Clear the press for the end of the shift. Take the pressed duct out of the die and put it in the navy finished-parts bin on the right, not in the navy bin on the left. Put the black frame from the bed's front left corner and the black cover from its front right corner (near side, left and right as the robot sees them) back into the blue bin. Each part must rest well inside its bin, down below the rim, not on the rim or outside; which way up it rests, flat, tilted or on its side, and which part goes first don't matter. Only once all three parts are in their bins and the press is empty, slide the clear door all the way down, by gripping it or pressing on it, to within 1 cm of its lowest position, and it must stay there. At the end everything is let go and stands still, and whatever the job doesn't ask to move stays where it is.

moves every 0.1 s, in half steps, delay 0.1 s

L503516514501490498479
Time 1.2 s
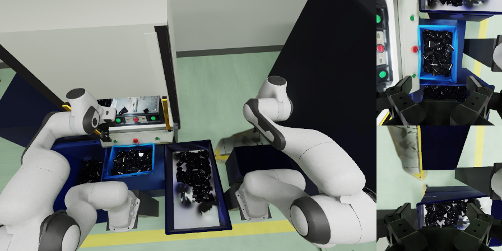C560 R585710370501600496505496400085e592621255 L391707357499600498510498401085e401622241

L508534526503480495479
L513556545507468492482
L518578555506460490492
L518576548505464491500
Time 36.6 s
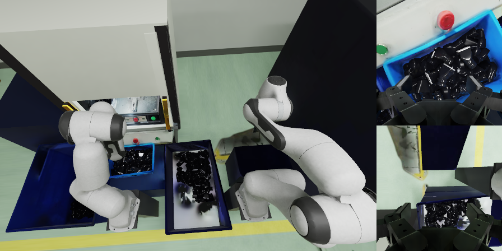C560 R585710370501600496505496400085e592621255 L373792366509598517593498462085e412634329

L527446584497474501500
L527446586501472503500
L526444588501468503500
L526440597500464504500
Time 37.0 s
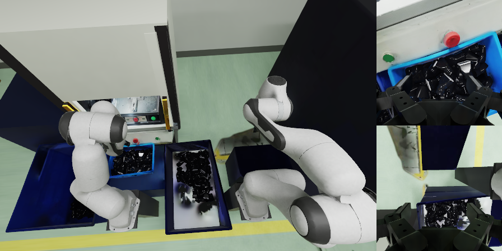C560 R585710370501600496505496400085e592621255 L376787378506599513597497477085e414632326

L523446582502472504500
L524448584507470504500e513488478
L525450587510466503500
L521450592509464505500
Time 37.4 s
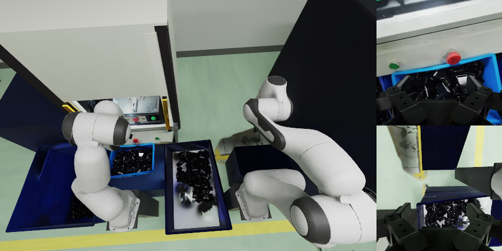C560 R585710370501600496505496400085e592621255 L378782388502599513599500489085e417632325

L522450602515460507500
L524454608518458509500
L521464590515464509500
L518468590521462512500
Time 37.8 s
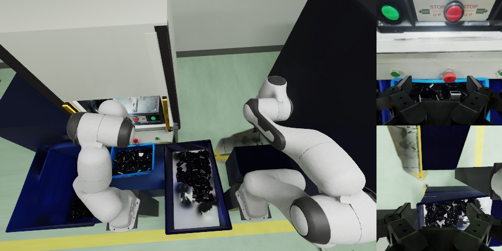C560 R585710370501600496505496400085e592621255 L382776401496598518600502509085e422634325

L516468594527460514500
L516470598533456515500
L518472597537456515500
L520476594542456516500
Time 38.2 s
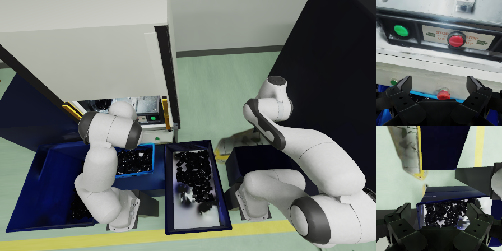C560 R585710370501600496505496400085e592621255 L383774412485595528596507528085e430639326

L523480591544458517500
L522482599545462518500
L521482608548466517500
L518482590537474513500e538562525
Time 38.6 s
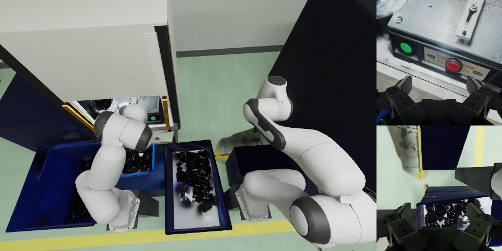C560 R585710370501600496505496400085e592621255 L385772424470586542589509545085e437647329

L515484595534482509500e523560532
L508478603533488511500
L507472612538490511500
L509472620535498512500e487560548
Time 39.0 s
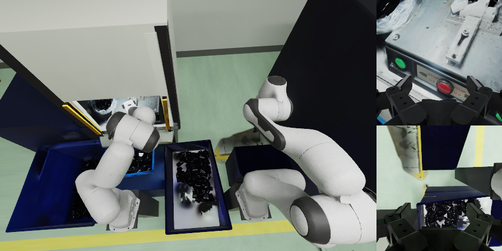C560 R585710370501600496505496400085e592621255 L386772435461577551585509551085e441656334

L507476623533502511500e474556552
L504474621530504509500
L502470625530508509500
L504468626528512508500
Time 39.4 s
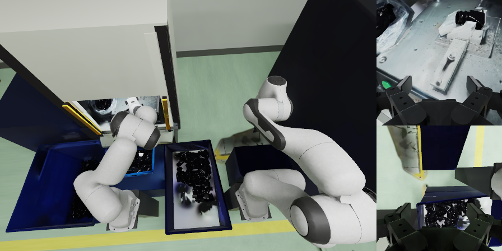C560 R585710370501600496505496400085e592621255 L386772449458569560587510549085e439665340

L507468621526514507500
L504464621525518506500
L505462620524520507500
L505458613522520506500
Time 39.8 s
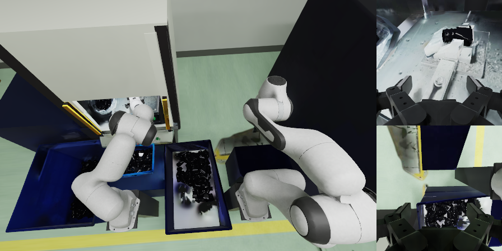C560 R585710370501600496505496400085e592621255 L385772463461562568591513540085e432671347

L506458590520514502500
L508458580519512500500
L512456573519512500500
L513454568517512499500e474514512
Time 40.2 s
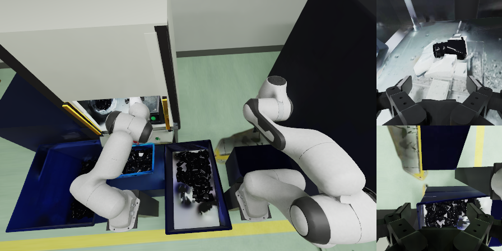C560 R585710370501600496505496400085e592621255 L385773472465559572593516533085e427676350

L508454563517510499500e478510510
L506454555517508499500
L505454550515506498500
L506452548515504498500
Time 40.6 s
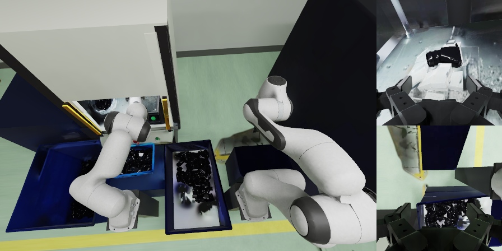C560 R585710370501600496505496400085e592621255 L385773477468558575595517528085e424678352

L508450549515504498500
L509450547515506498500
L508452545514506497500
L505452538514502497500
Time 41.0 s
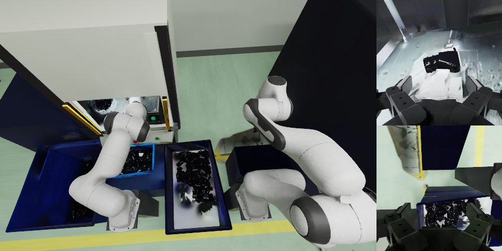C560 R585710370501600496505496400085e592621255 L385772480469557576595518525085e422680353

L506452532513500494500
L511454528513500494500
L512454526513500494500
L511454525513500494500
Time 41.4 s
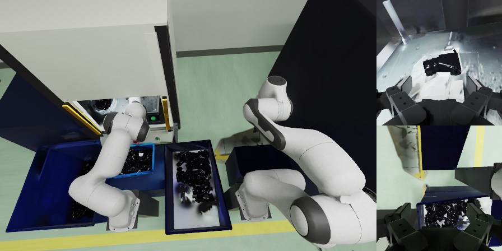C560 R585710370501600496505496400085e592621255 L384772481469556577595518525085e422681353

L508458521510500495500
L503470514507500497500
L501482505
L501490498
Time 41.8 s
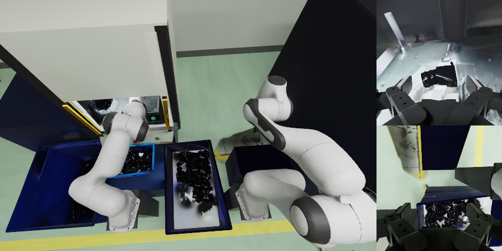C560 R585710370501600496505496400085e592621255 L385767485470552580595515526085e421681353

L503496495
L501500494
L500502493
L500502493
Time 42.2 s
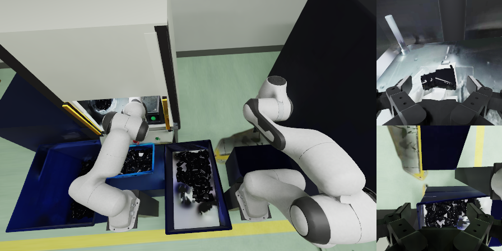C560 R585710370501600496505496400085e592621255 L386766485471552580596514526085e421680353

L498502492
L499500495
L499500495
hold
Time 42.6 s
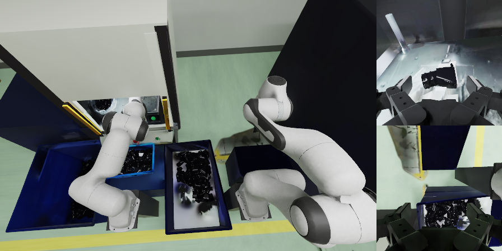C560 R585710370501600496505496400085e592621255 L385767484470553580596515526085e421680353

hold
hold
hold
hold
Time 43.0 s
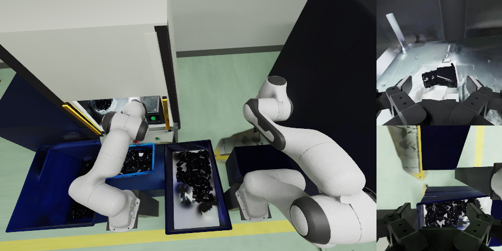C560 R585710370501600496505496400085e592621255 L385767484470553580596515526085e421680353

L495512516
L491520527
L489524531
L485530540
L483532544
L485532545
L487528541
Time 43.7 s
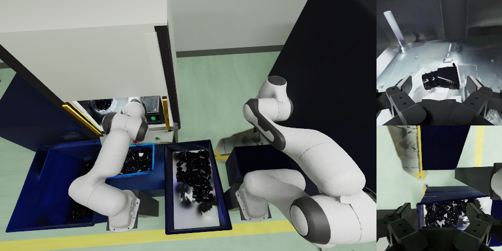C560 R585710370501600496505496400085e592621255 L383769487471553579596515525085e420683354

L493524535
L494522534
L495524532
L494524534
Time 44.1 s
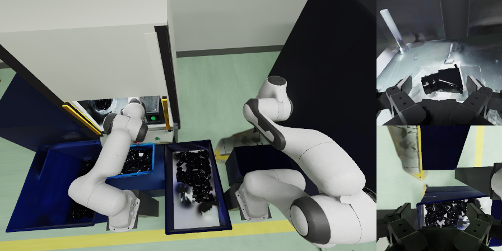C560 R585710370501600496505496400085e592621255 L382771489471553579596516525085e419687355

L494524534
L497520528
L499518525
L502514520
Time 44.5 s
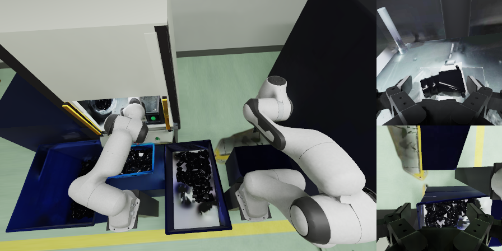C560 R585710370501600496505496400085e592621255 L381772491470553579596516525085e418690355

L500514519
L500512516
L500512516
L502508515
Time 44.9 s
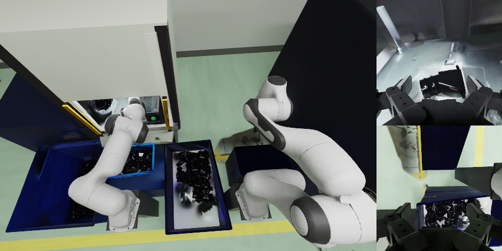C560 R585710370501600496505496400085e592621255 L381774491470553579595516526085e418692355

L506502513
L509498512
L508494507
L505496503
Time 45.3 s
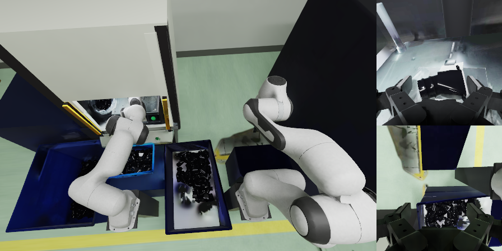C560 R585710370501600496505496400085e592621255 L381775493470553580595515526085e418694356

hold
L498498496
L498500496
L498500496
L499500495
L500500496
L500500496
L500500496
L500500496
L499500495
L498500496
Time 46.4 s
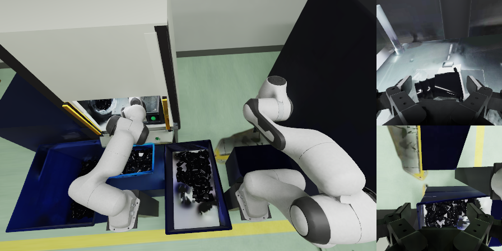C560 R585710370501600496505496400085e592621255 L382774493471552580596515525085e418695356

hold
L498496499
L500496500
L500496500
L501496498500500500460
